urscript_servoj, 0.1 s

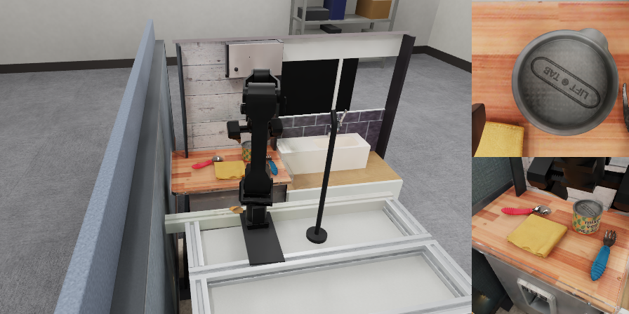R joints -13 84 50 -29 -6 -11, 333 -57 88, 46 0 -89, -1 -100 -1, 86. Camera -715 174 677, 84 -14 -52, -16 -99 0
servoj([-0.2212, 1.4729, 0.8724, -0.5048, -0.1033, -0.1862])
rq_move(0)

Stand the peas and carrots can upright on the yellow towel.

servoj([-0.2150, 1.4839, 0.8606, -0.4797, -0.0965, -0.1798])
